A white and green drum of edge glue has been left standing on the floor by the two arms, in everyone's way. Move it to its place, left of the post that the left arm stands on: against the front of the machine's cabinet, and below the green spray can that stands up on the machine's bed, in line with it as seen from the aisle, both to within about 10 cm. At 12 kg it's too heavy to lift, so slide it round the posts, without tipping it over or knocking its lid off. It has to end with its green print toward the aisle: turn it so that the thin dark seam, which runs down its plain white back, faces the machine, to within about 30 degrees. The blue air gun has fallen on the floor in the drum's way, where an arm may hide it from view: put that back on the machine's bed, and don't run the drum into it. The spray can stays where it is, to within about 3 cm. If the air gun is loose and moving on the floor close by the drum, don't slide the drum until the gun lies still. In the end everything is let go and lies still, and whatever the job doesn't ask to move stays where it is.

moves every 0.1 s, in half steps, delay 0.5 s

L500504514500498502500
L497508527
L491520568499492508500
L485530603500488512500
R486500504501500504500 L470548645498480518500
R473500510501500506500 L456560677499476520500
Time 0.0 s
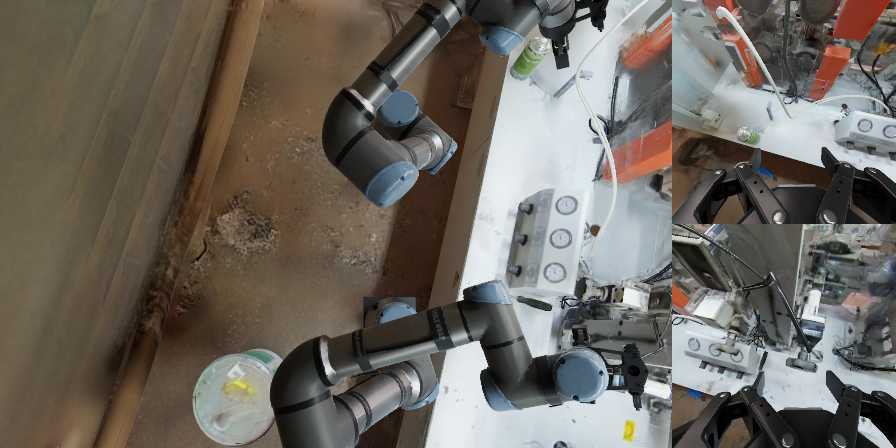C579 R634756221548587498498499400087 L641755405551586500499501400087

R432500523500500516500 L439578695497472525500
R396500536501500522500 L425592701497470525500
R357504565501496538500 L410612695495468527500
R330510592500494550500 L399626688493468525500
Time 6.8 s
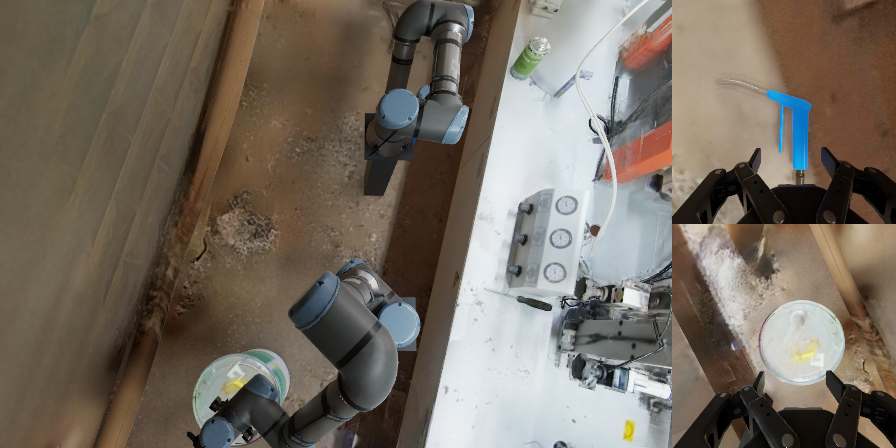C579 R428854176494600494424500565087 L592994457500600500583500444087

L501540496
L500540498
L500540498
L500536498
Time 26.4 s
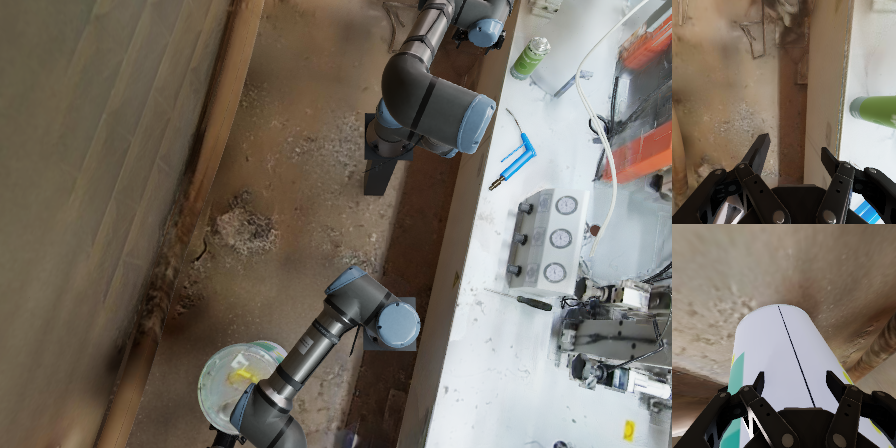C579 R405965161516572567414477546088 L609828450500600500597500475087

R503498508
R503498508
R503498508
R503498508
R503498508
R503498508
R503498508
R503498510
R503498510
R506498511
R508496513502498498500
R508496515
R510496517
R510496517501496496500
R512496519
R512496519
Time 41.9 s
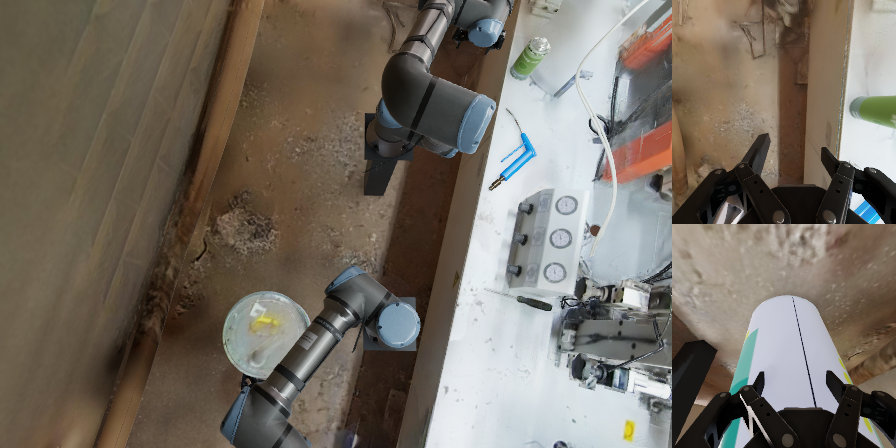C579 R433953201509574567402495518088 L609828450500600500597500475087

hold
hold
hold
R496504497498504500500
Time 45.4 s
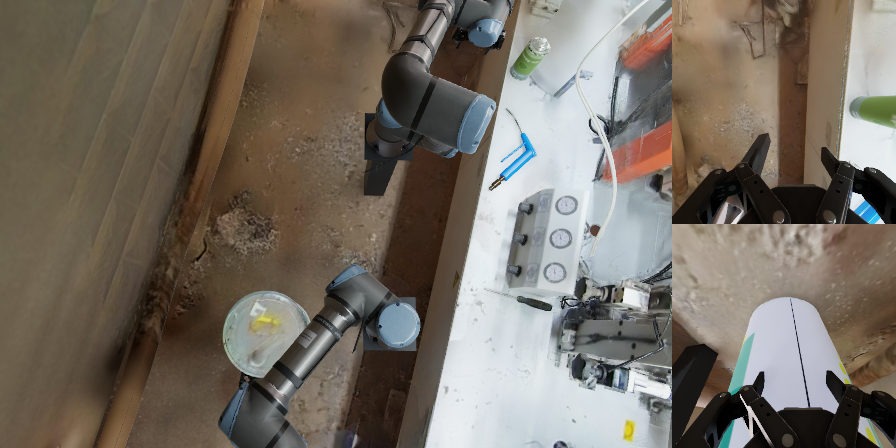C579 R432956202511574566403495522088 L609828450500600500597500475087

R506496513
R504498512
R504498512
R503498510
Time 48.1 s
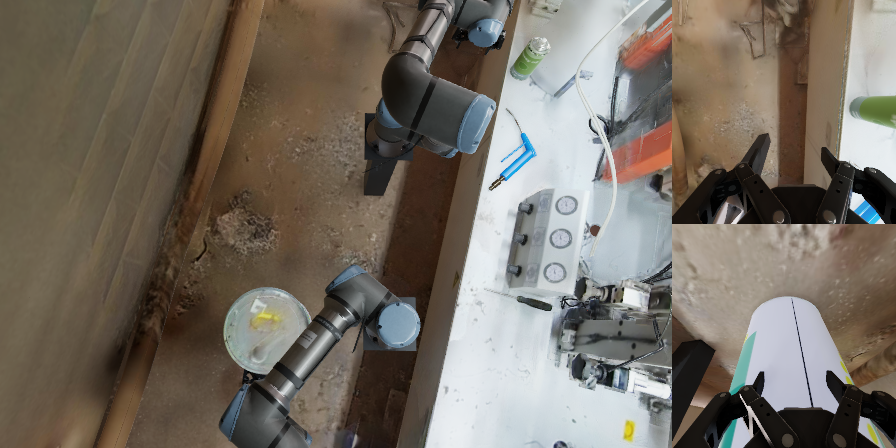C579 R434955205509575566402495518088 L609828450500600500597500475087

R513494523504496498500
R515494522502494498500
R515494522
R515494522
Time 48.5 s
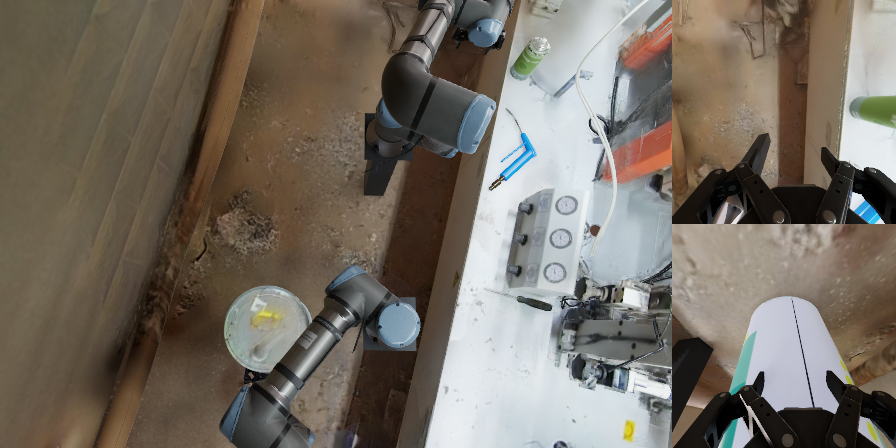C579 R435955206507575566401495516088 L609828450500600500597500475087

R515494524502496498500
R513494525
R513494525504496498500
R515496524504496498500
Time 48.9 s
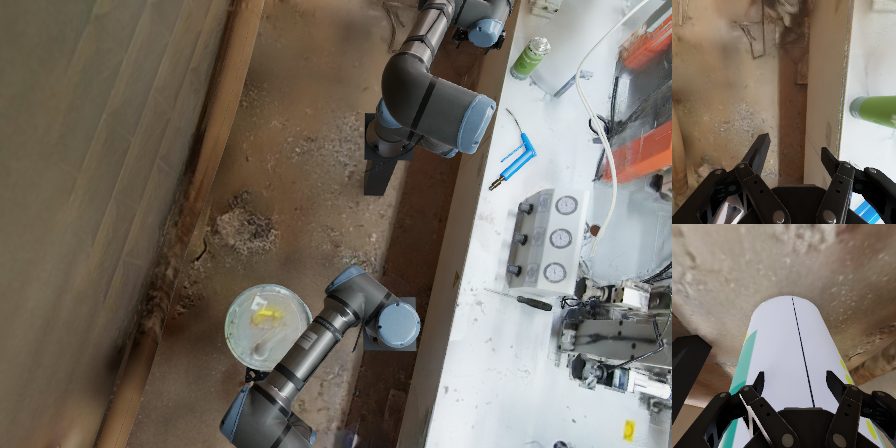C579 R437954207506574566401496514088 L609828450500600500597500475087

R515496524504494499500
R515496522502494500500
R515494522
R513494525
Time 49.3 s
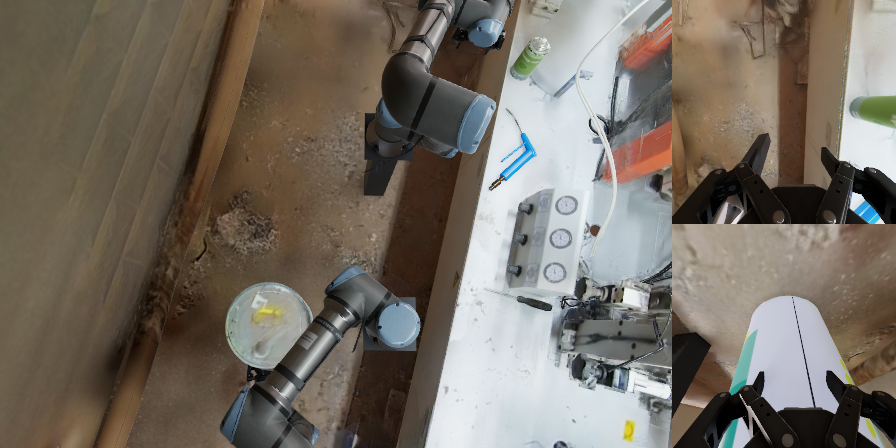C579 R438954209505575566401496513088 L609828450500600500597500475087

R513494525502496498500
R513494525
R515494524502496498500
R515494524
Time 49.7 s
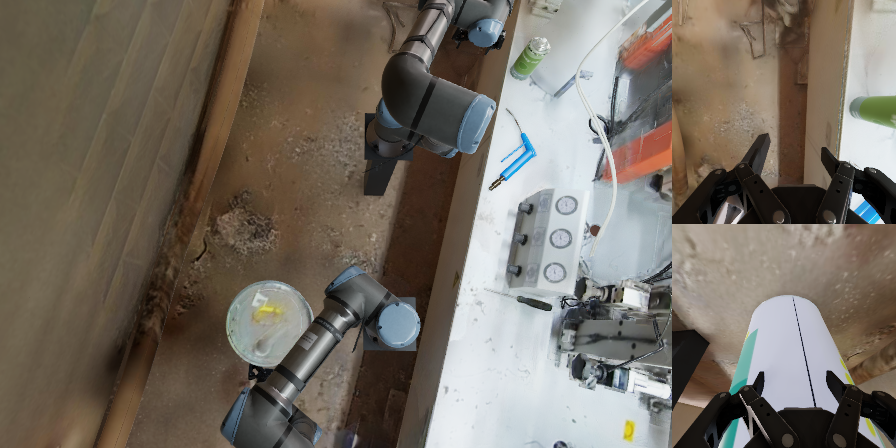C579 R439954211504575567401496510088 L609828450500600500597500475087

R515494524504494498500
R515494522504494498500
R513494523504494498500
R513494523
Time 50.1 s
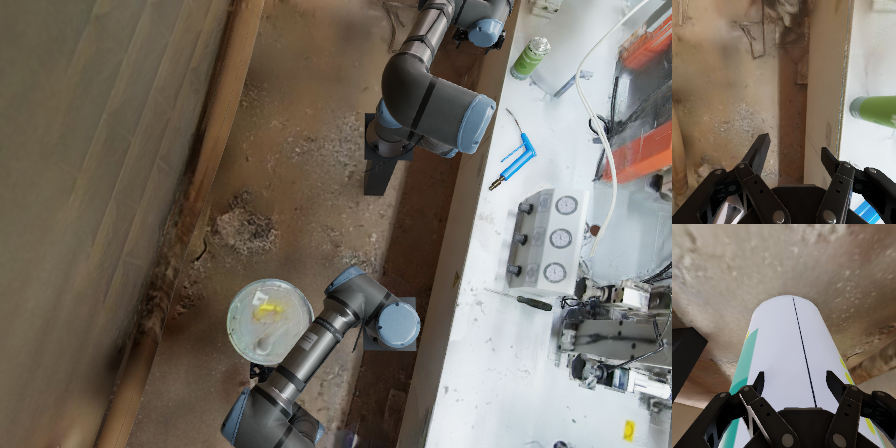C579 R440953212503575566401496509088 L609828450500600500597500475087

R513494523
R513494523502496500500
R513494525
R513494525502496500500
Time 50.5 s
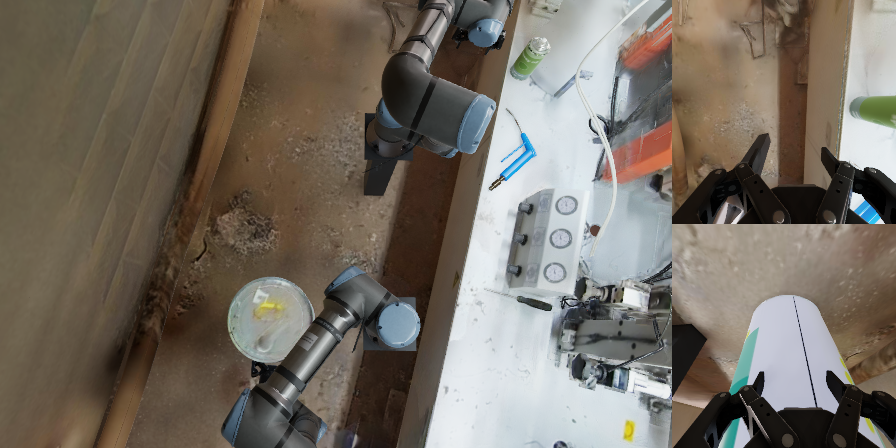C579 R441953214502574567400496507088 L609828450500600500597500475087

R513494525
R500500500500500500500
hold
hold
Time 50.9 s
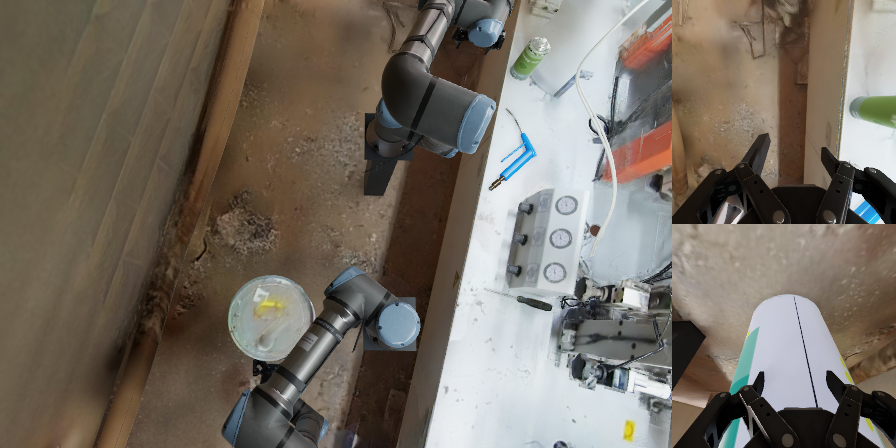C579 R442953215501574567400496505088 L609828450500600500597500475087

hold
hold
hold
hold
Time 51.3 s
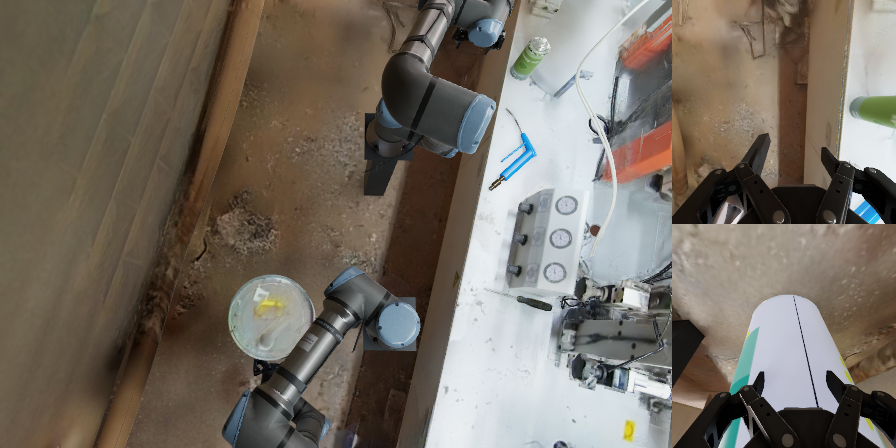C579 R442952215500575567400496505088 L609828450500600500597500475087

hold
hold
hold
hold
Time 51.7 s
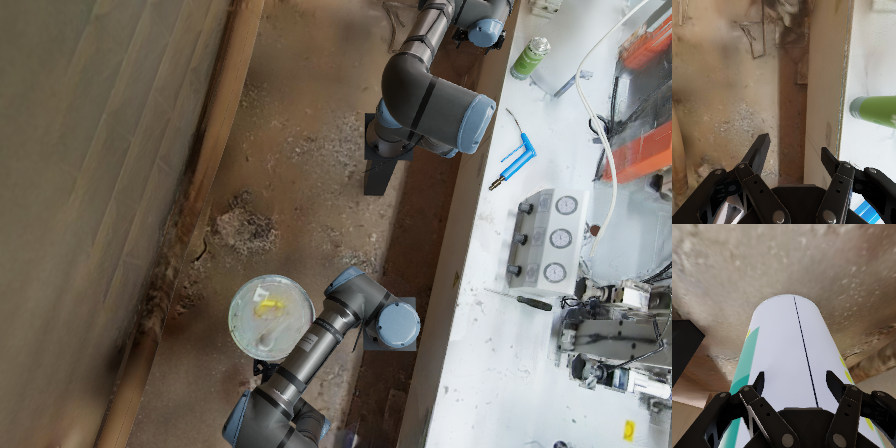C579 R442952215500574567400496505088 L609828450500600500597500475087

hold
L489504506500498500500
L477506513500496500500
L444516531496490499494
L411522548494486499494
L369534561492478497487
L333542568488474498487
L304550562486468498484
L287556552485466496486
L276560533483464496484
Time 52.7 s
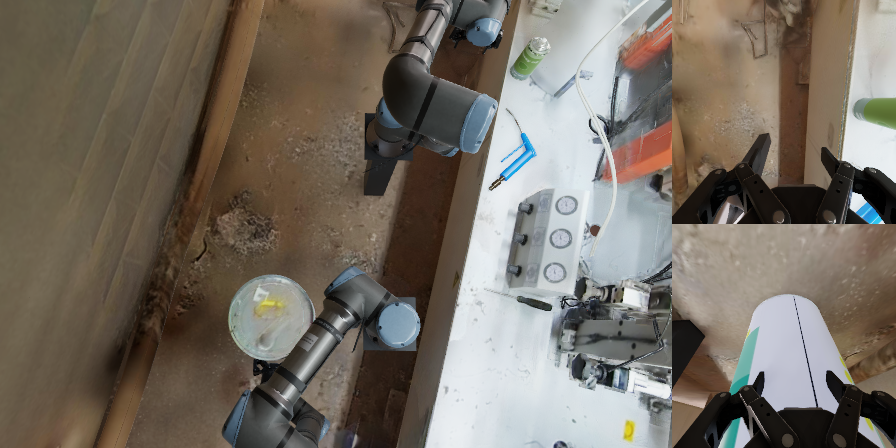C579 R442952215500574567400496505088 L606828451500600499597500476087

L270562516483464494486
L270564496483462494483
L269566477485460494485
L273570459485460494482
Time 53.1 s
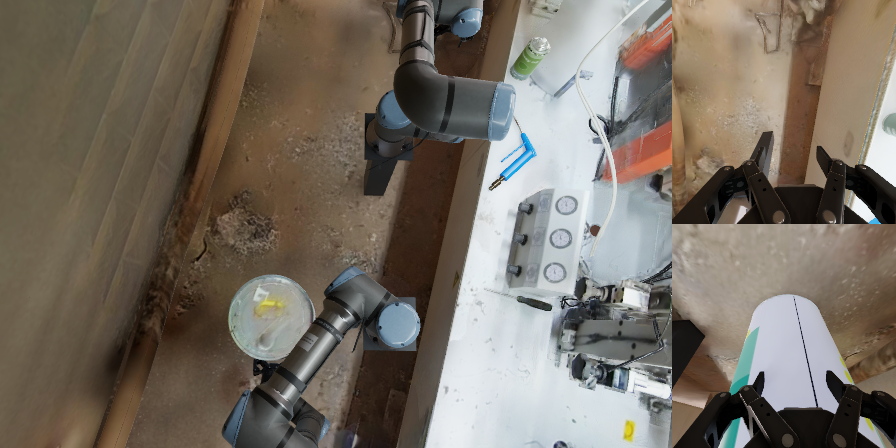C579 R442952215500574567400496505088 L588833460501600495599498487075

L277572444487458494484
L283576427487456494483
L287578415487456494485
L296582401487454494483
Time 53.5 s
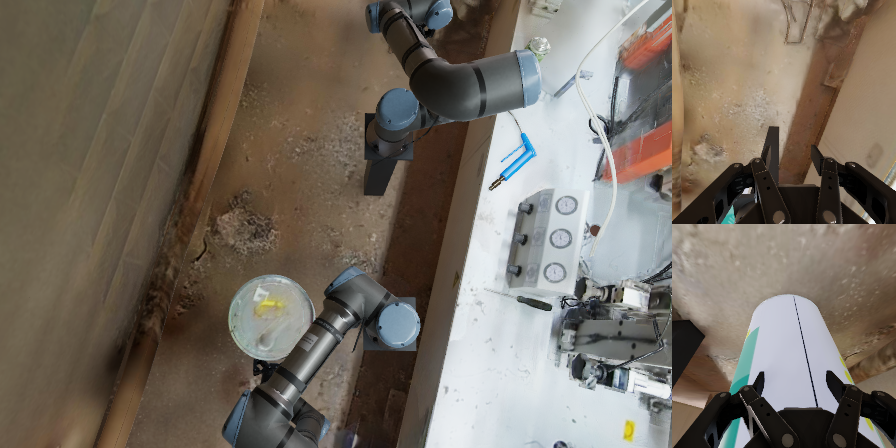C579 R442952215500574567400496505088 L560840463504599488600496502061

L300584391489454495485
L307586382491454495484
L312588375492454497486
L318590368494454499486
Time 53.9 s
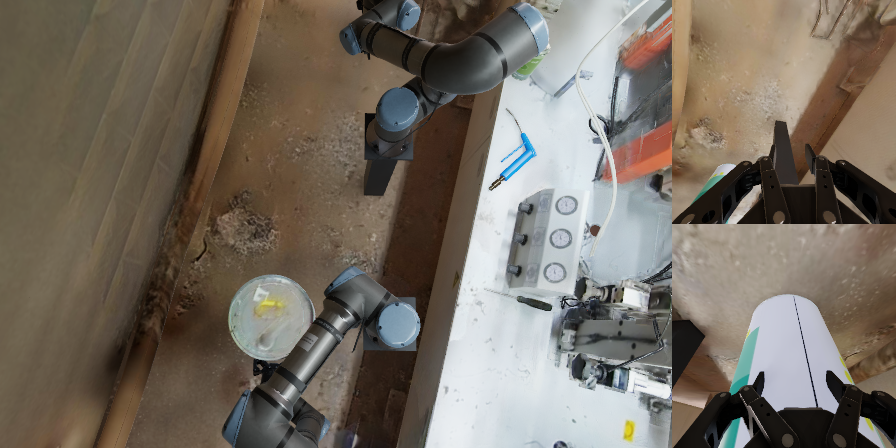C579 R442952215500574567400496505088 L533849458509598484598494520045

L321592362494454499488
L323592360496456501488
L322590358496458502490
L324590353497460504491
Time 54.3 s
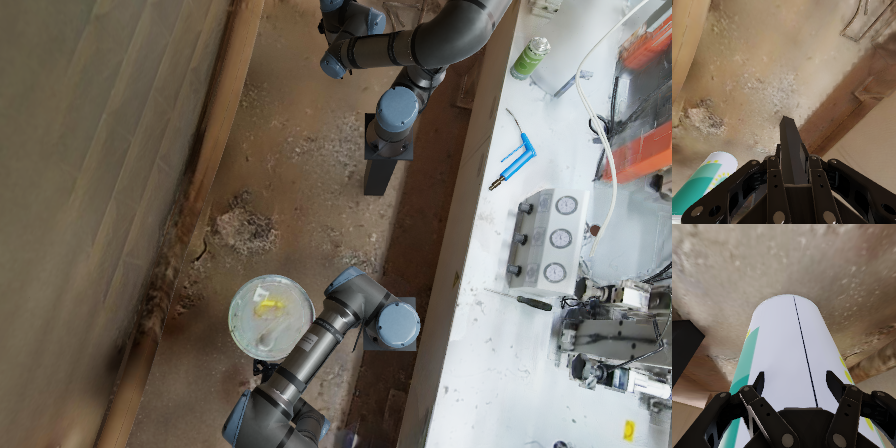C579 R442952215500574567400496505088 L508859446515597481592494539030

L325590349497460506492
L331588344497462508493
L334588338497464508494
R500500486 L341586331497466506494
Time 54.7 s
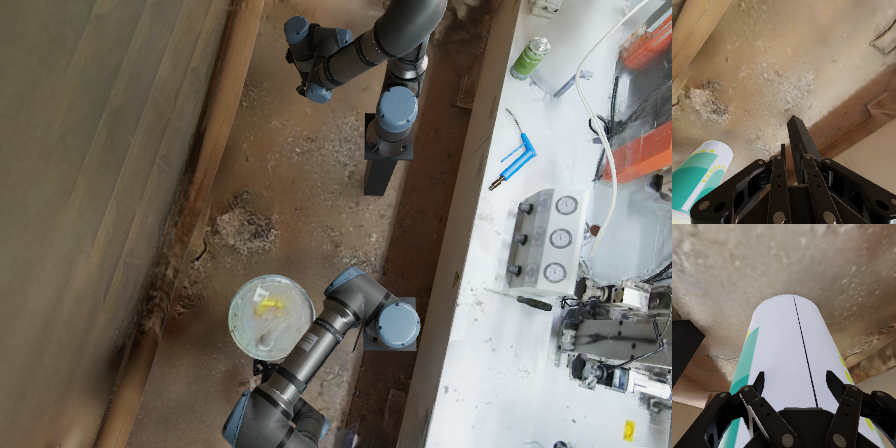C579 R442952215500574567400496505088 L483871428519597482582494557017

R500500472 L346586326495468507495
R496504452499506496487 L354584319495470505495
R489510431497512494487 L361584314495472505500
R482518436496522488476 L368584309492474503500
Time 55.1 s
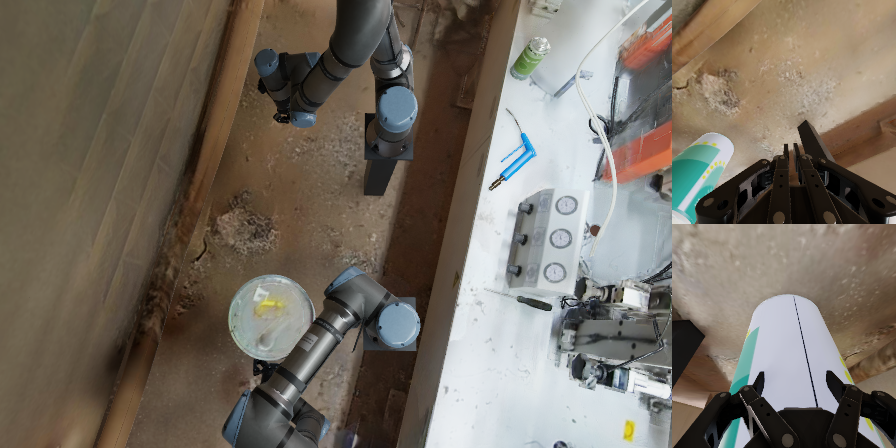C579 R442952215500574567400496505088 L462882410519597484571497570010

R475526445494530483476 L374582305492476503500
R471532461493536479476 L380582302492478501500
R468534474491540477479 L385580297492478501500
R465536482491542477477 L391580294492478499500
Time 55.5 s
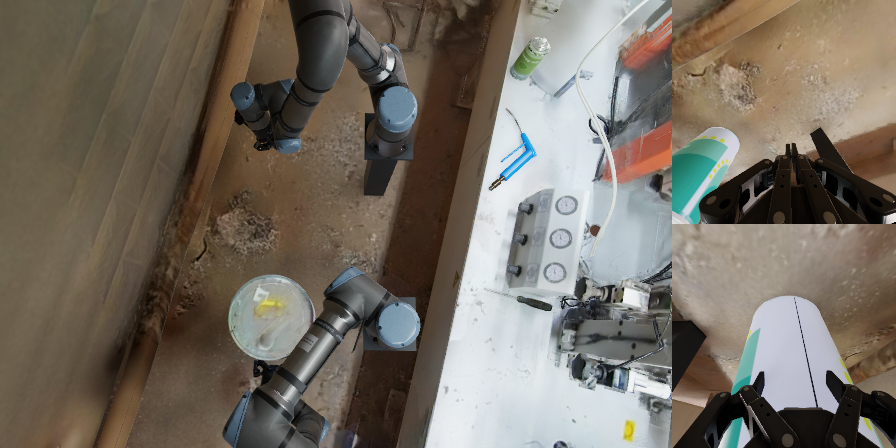C579 R442953213501574567400497506088 L446890392519597485563500578005

R464536487489544477480 L396580292492480499490
R464536490487544477478 L402580289492480499497
R464536490487544479481 L406580286492482499497
R465536492485544480478 L412578286492482497497
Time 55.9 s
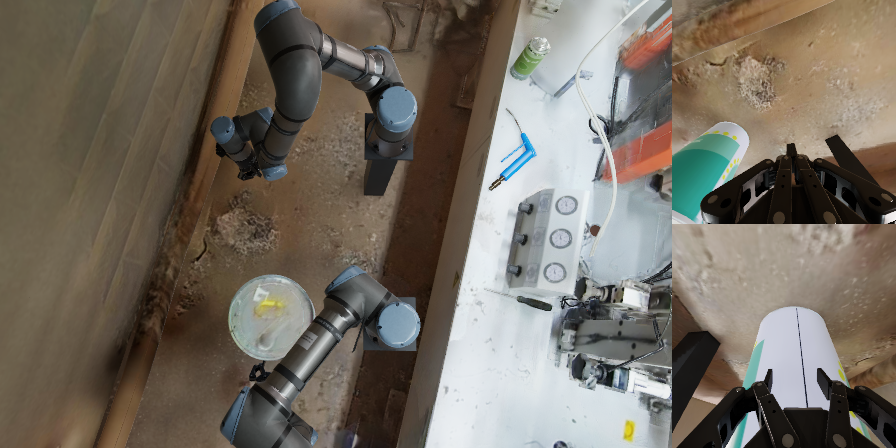C579 R440955206513575565401503516065 L430900369519597484554503584003

R464536490485544480481 L415578283492484497500
R463536491483544480478 L423576282491484495500
R463536491483544480480 L427576280489484495500
R463534491482544482479 L437576276489484495500
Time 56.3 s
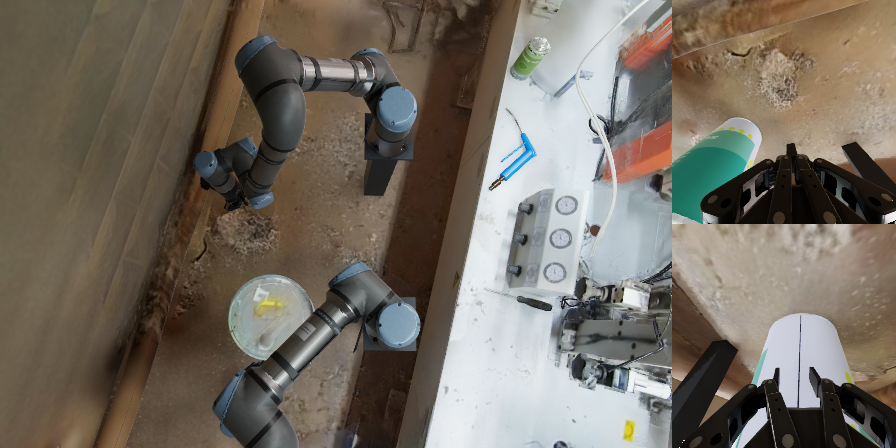C579 R436960205532575558407514533045 L417910345521596483547506588002

R463534493482544482481 L443576275491484495500
R467530492484540484482 L454574272491486495500
R469528494484534486485 L462574271491486495500
R477520495489524491492 L472572270491486495500
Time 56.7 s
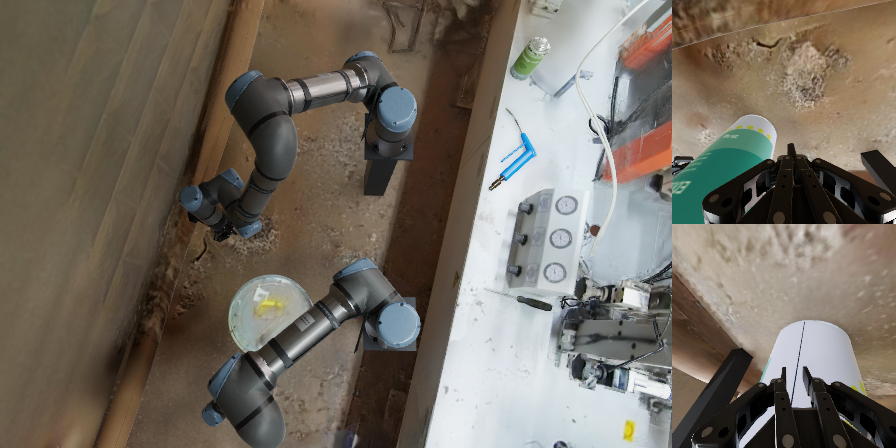C579 R432964204548575546416524549026 L406919319523595481540508591000

R485512496493516495494 L480572269491486495500
R490506497496508499500 L490566285494486497500
R494504497 L497560303494488497500
R496502497 L502546344496490497500
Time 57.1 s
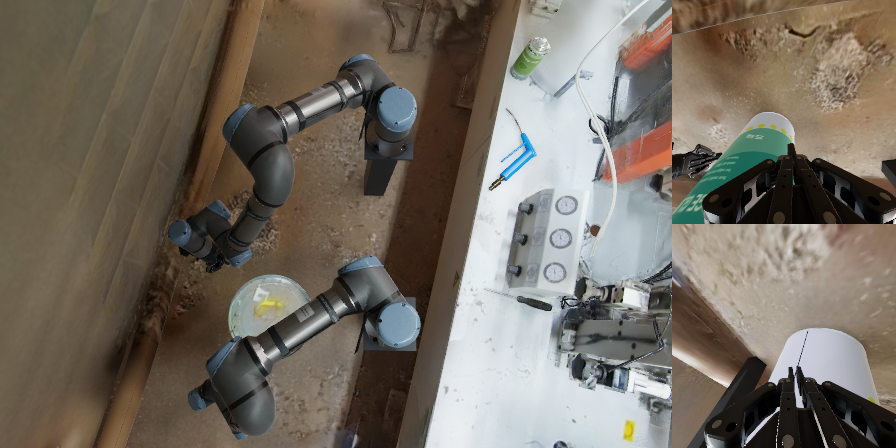C579 R428968203561573531428534561007 L398928292527594479534512593000

R496500497 L505536382496492499500
R498500496 L506522425
R498500496 L506514455
R498500496 L505508475
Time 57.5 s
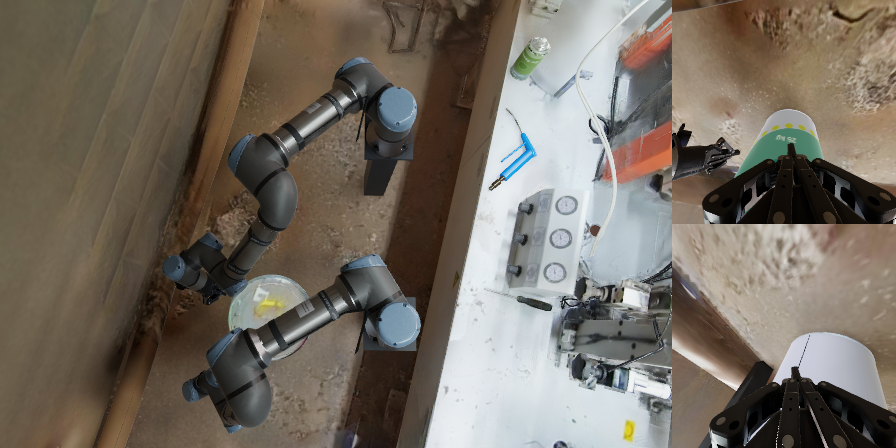C579 R427970203565572523434538565000 L395937264529593477529514595000

R498500496 L504504487
R498500498 L503504494
L502502498
hold
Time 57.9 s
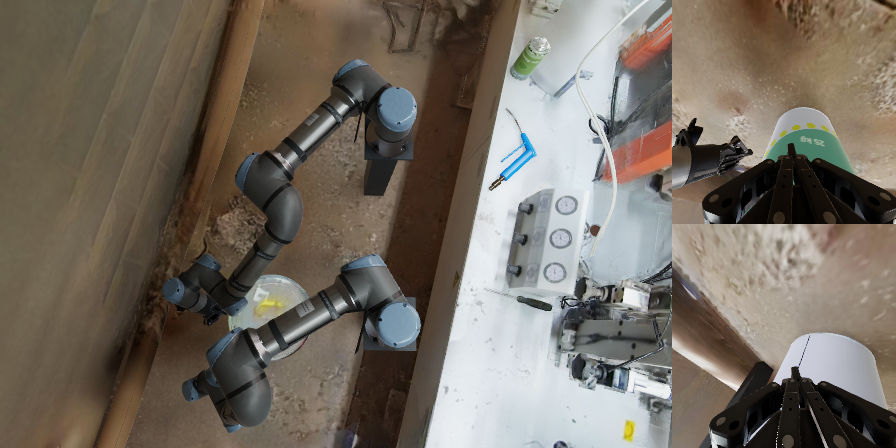C579 R427970203565572523434538565000 L395941249531592476526516595000

hold
hold
hold
hold
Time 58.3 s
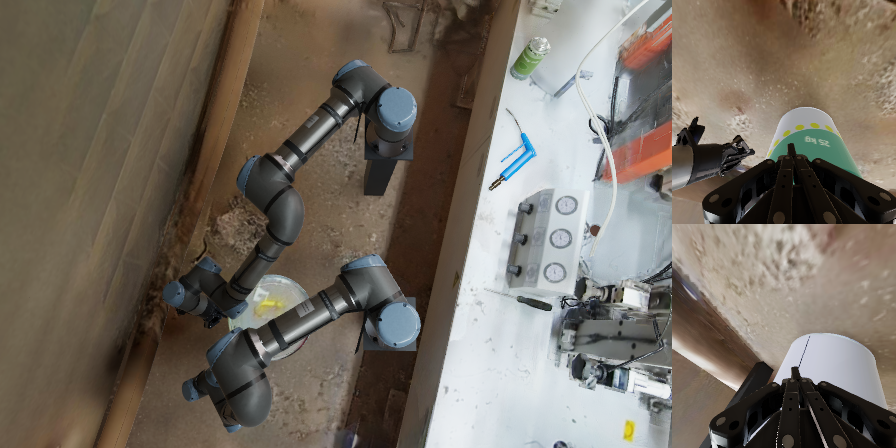C579 R426970203565573523434538565000 L395942247531592476525516595000

hold
L510508497500496498500
L517514494500492498500
R503504510 L531524488500486498500
R509508519 L542532484500482498500
R517514534 L548538482500478498500
R524520545 L554540479499476496500
R527522549 L550538481498476496500
R528522549 L546534482498478496500
R523516539 L535524487498484498500
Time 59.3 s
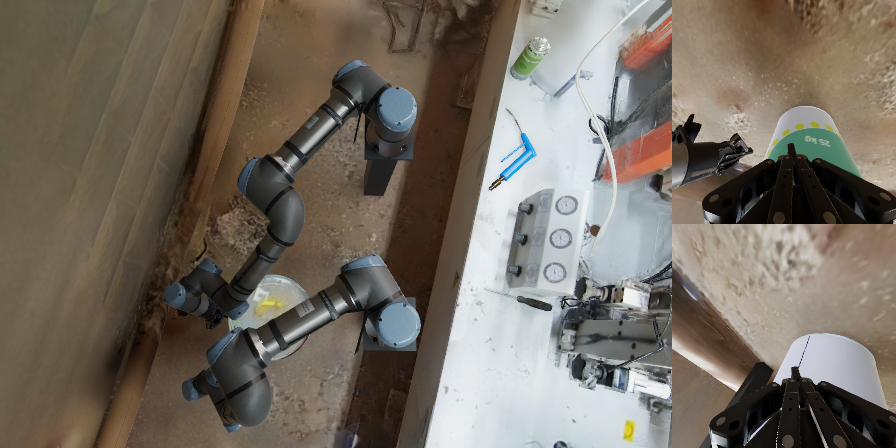C579 R426971203565573522435538565000 L397943246532592477523516596000

R518510530 L525514493500490500500
R513506523 L518506496
R510502515 L512500498
R506498511 L508496499
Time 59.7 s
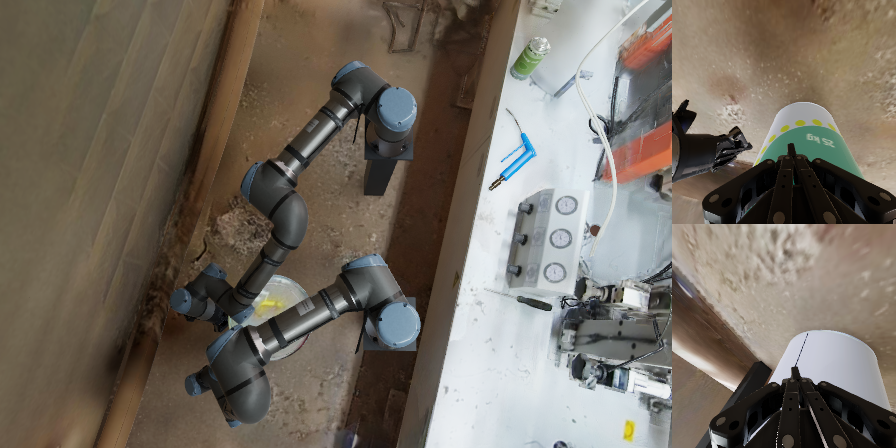C579 R428972207565573522434538565000 L403948244536591480514516598000

R503496510 L506490497
R503494508 L506490497
R501492506 L508490499
R503494506 L510492499
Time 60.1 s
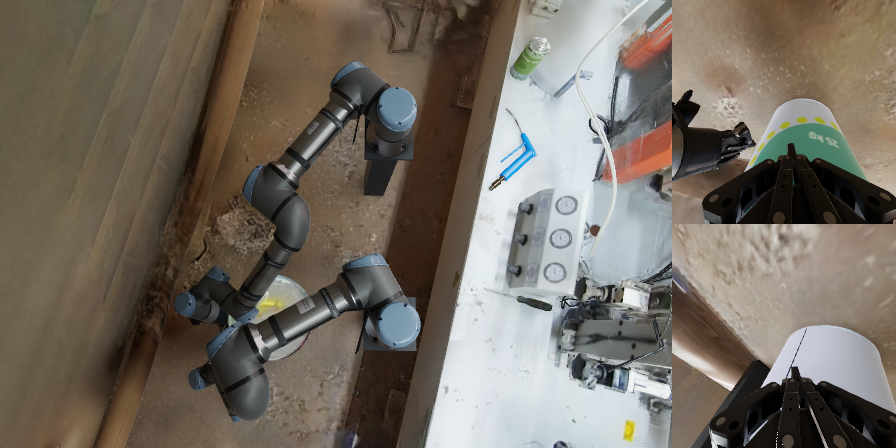C579 R431974211565573522435538565000 L407951243537591482509516598000

R507496507500498498500 L512492498
R509496507 L512494498500498498500
R511496507 L512494498
R513496506500496500500 L514496498
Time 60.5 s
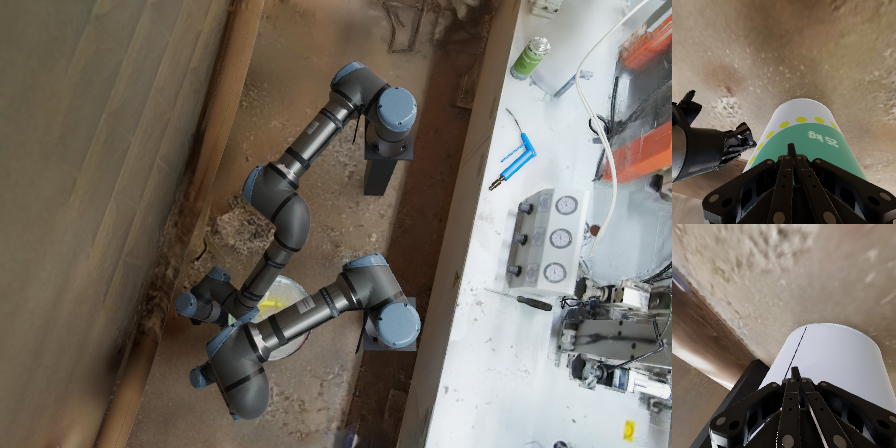C579 R431974212565573522435538565000 L407950243537591482509516598000

R515496508 L516496498499496496500
R513498506 L514496496
R511498507 L512496496
R509500505 L510496497
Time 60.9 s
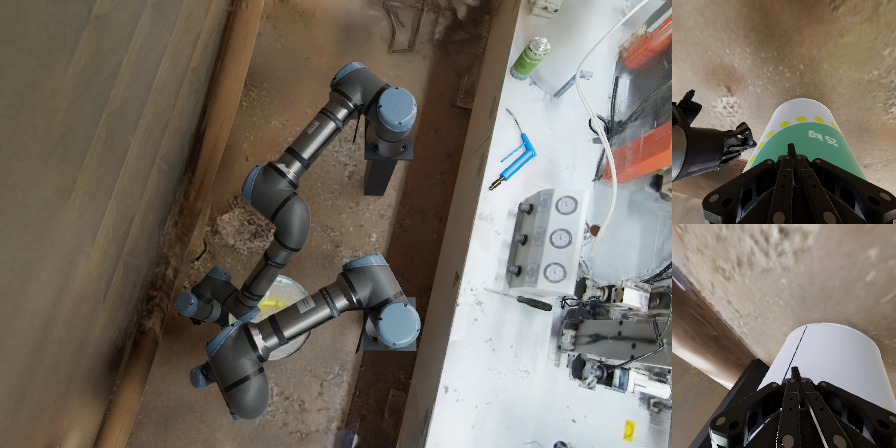C579 R432973213565573522434539565000 L408950243537591482509516598000

R505500505 L508496497
R505500505 L506498497
R504500503 L506498497
R504500503 L506498497
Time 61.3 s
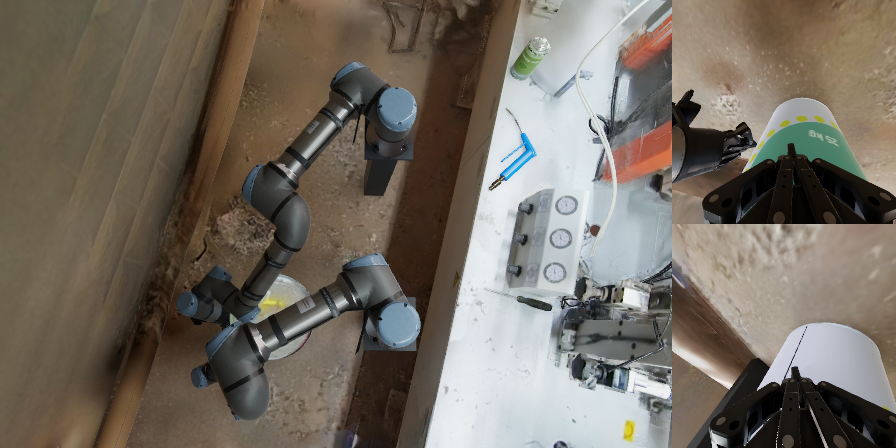C579 R433973213564573523434539564000 L409950243538591482508516598000

R504500503 L506498497
R504500503 L506498497
R504500503 L506498497
R504500503 L506498497
R502500504 L506498497
R502500504 L506498497
R502500504 L506498497
R507498505 L508498497
R509498507502498498500 L510498497
R513498508500496498500 L512498498
R517498508 L516496498500498498500
R519496510500494498500 L518496500
R524496511500494498500 L518496500500496498500
R526496513502494498500 L522496499500494498500
R530496514502492498500 L522496501499494496500
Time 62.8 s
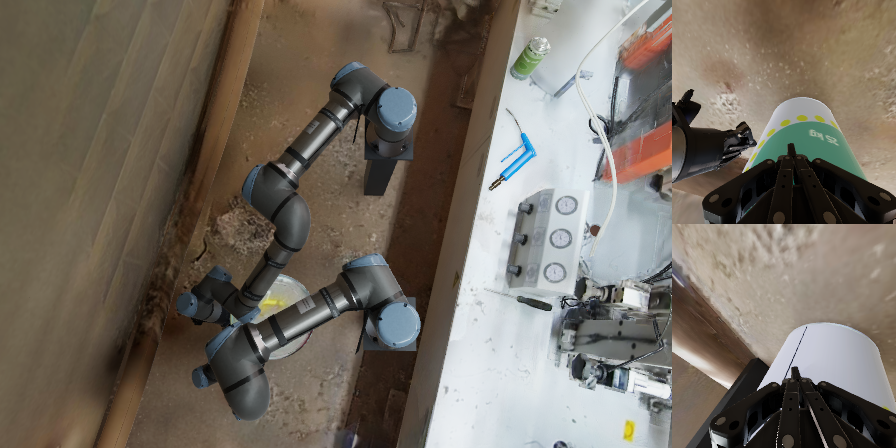C579 R433973213564573523433539564000 L409949243538591482507516598000

R532496516502492498500 L526494501499494496500
R537494517500492498500 L529494502499494496500
R539494517500490498500 L531494502499494496500
R541494519500490498500 L531494502498494496500
